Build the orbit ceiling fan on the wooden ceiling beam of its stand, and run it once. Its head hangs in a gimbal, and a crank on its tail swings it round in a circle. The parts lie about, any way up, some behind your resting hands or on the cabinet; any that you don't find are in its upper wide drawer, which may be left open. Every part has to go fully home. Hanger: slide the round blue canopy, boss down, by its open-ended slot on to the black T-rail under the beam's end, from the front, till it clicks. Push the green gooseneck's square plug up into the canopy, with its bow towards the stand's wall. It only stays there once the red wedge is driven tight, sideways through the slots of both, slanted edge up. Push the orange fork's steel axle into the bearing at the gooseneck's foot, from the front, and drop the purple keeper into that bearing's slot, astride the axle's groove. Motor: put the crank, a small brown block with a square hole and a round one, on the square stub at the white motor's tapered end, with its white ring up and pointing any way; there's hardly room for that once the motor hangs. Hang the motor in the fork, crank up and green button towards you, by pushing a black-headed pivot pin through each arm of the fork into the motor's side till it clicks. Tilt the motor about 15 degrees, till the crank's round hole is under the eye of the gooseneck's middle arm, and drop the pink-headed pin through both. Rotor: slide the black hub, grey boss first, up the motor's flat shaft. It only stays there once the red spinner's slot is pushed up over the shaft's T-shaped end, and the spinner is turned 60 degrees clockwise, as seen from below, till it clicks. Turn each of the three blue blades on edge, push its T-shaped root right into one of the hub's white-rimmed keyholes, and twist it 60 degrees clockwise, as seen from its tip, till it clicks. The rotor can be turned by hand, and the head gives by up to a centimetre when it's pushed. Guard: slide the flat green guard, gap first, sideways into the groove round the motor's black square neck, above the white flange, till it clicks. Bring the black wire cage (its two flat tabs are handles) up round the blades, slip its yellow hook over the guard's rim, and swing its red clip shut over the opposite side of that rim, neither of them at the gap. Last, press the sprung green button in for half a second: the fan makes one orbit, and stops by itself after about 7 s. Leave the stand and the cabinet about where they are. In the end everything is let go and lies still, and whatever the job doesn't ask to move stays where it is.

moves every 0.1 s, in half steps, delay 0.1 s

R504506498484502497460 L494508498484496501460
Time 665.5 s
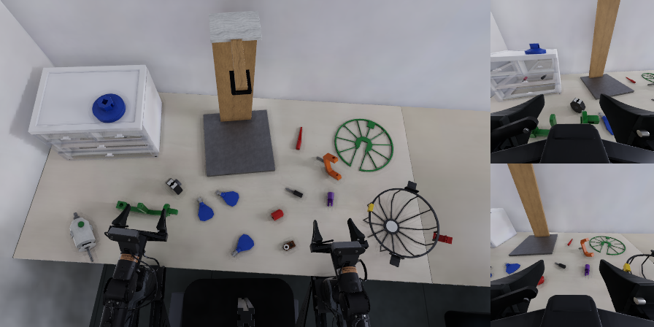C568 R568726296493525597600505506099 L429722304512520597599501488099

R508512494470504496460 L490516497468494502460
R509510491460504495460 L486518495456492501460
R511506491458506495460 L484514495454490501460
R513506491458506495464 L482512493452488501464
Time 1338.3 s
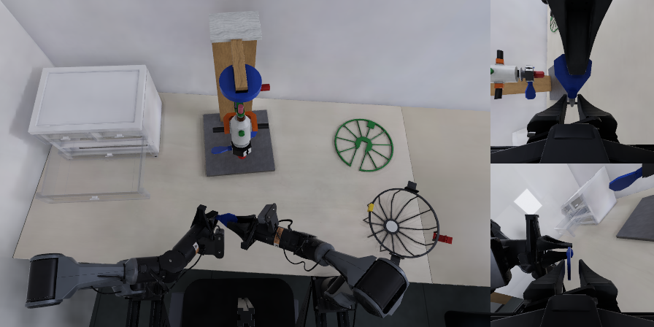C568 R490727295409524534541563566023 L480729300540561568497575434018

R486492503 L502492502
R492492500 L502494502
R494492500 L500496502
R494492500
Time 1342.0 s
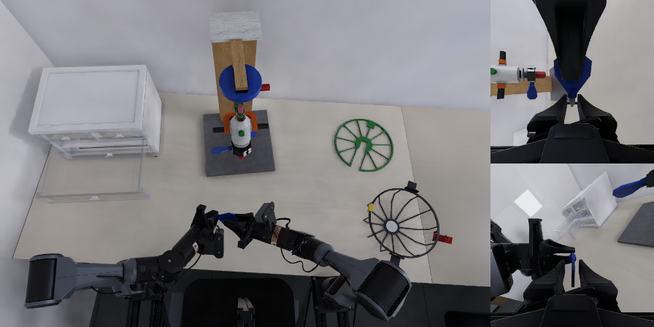C568 R489724296409523535542561568016 L480728300541560569497576435018

R500504498500500500491
R500504496
R500502496
R500502496
R500504496
R500502496
R500502496
R500504496
R500504496
R500502496
R500502496
R500504496
R500504496
R500502496
R500502496
R500502496
R500502496
R500502496 L502500498500500500518
R500504496 L500500498500500500518
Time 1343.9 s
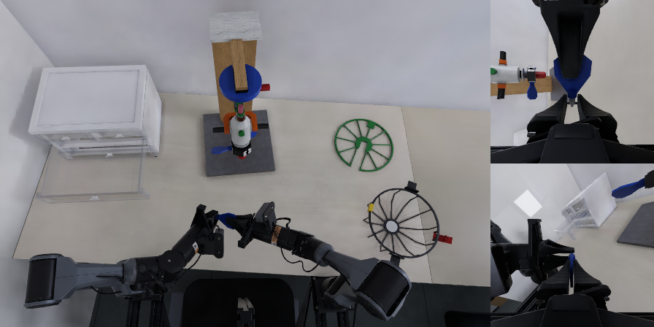C568 R489724296409523536542560568004 L480728300541560569497576435019

R500504496 L500500500500500500514
R500504498
R502504500
R502504500
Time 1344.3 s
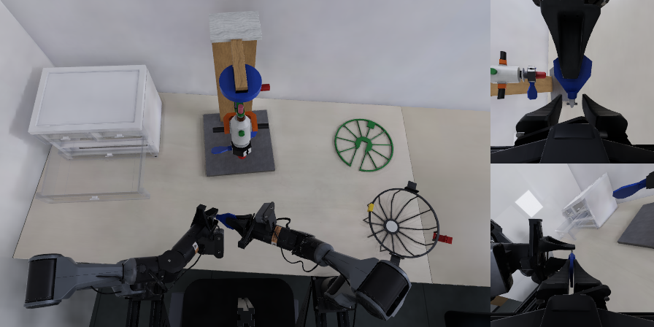C568 R489724296409522536541560568004 L480728300541560569497576435035

R502504500
R500506498
R500504498
R500504500 L496494492
R502504500 L491488485
R502504500 L482476473
R500504500 L472468466
R500504498 L464468468498492502500
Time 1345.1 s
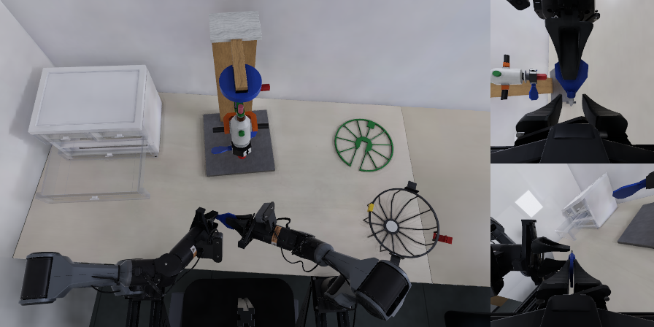C568 R489724296409522536541560568004 L480725297543560568497576435035

R500506498 L458472475494488502500
R516500527508508496498 L453484493490480503500
R529494554517516491498 L450494509486476501500
R532492560519518491498 L459502515486478501500
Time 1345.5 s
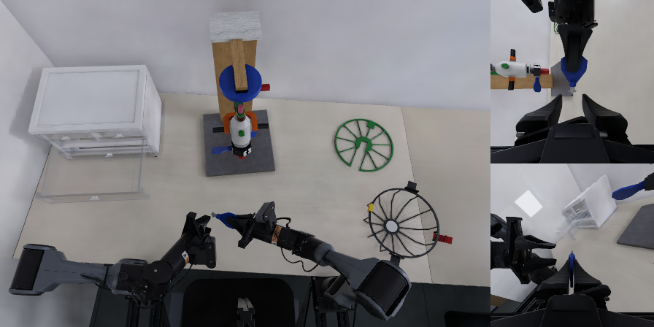C568 R490724298410522537543558569004 L475721293539562568501574433035

R538488568521520489498 L459506521484474499500
R543480575523522489498 L457508525482470497500
R540480570523522489498 L461508522484472495500
R544478569523522489498 L461506520484474493500
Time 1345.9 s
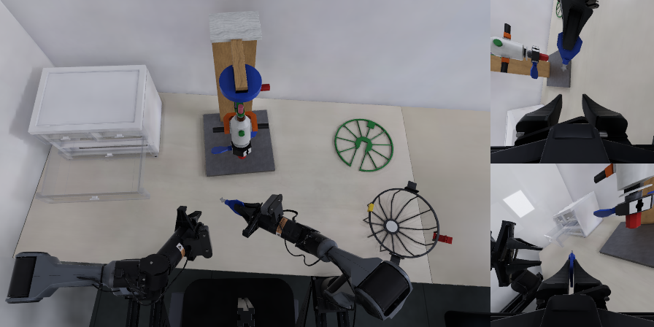C568 R497723309416522550554546570004 L467721297529568568515567427035

R551476571523522487498 L461506520483472491500
R548476565521520487498 L469504516483476491500
R552476563521522485498 L471502516483474487500
R558476564523522483498 L471500516483474485500
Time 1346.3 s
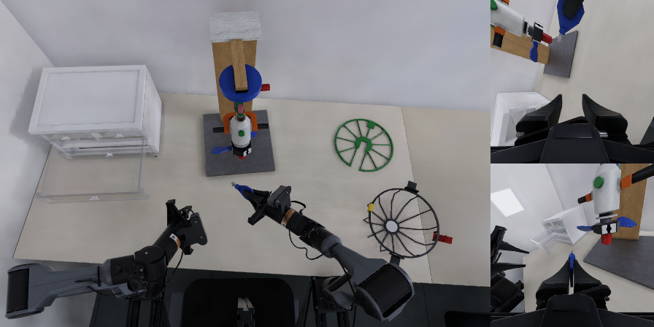C568 R503721318423522560563535569004 L462722301521572566529560425035

R554478557519520485498 L475500514485476485500
R552478557519520485498 L471498514487474483500
R550478559519520485498 L467494516485470479500
R540482560515518487498 L463490520486466475500
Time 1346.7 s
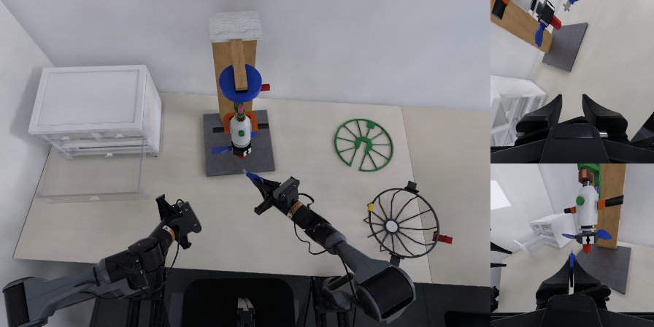C568 R512718328432520571573520565004 L455722304516576563549549428035

R530486556511516489498 L463488520486464473500
R509498548506510494498 L465484520490464471500
R495504540502506496498 L465480520492464468500
R492504527 L465476522496464468500
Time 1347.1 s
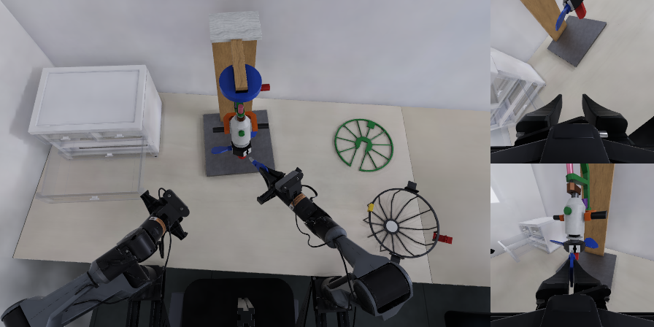C568 R514717335437519575578514561004 L448720308513578562571536439035

R495498514 L463472524498464468500
R499498508 L463468524502464468500
R498498506 L461464524504464470500
R498498506 L459462525508464469500
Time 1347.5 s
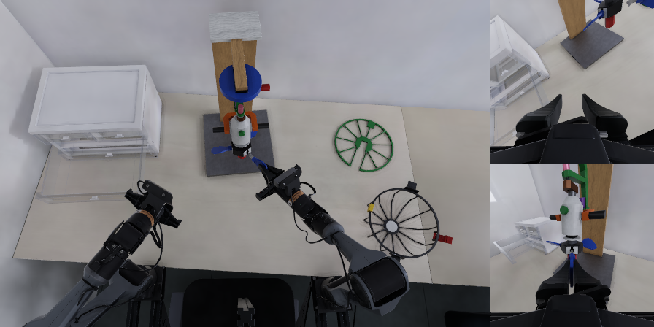C568 R514717337438519576578514561004 L441715312512576564588522458035

R498498504 L457458525512464469500
R498498504 L457456521514468471500
R498498504 L461458518514472475500
R498498504 L469464516513478481500
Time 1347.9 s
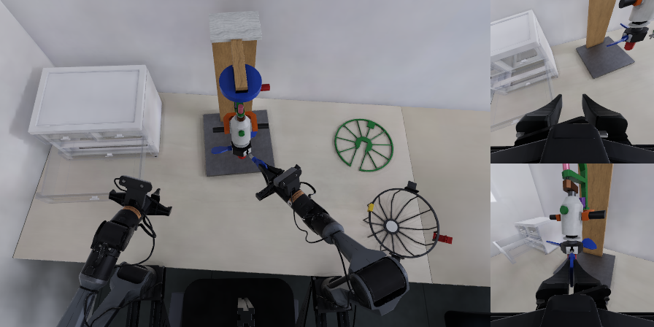C568 R514717337438519576578514561004 L433709316508570570597509479035

R498498504 L477470513511482485500
R498498504 L481474509511486489500
R498500504 L484476507509488491500
L486478507509490491500
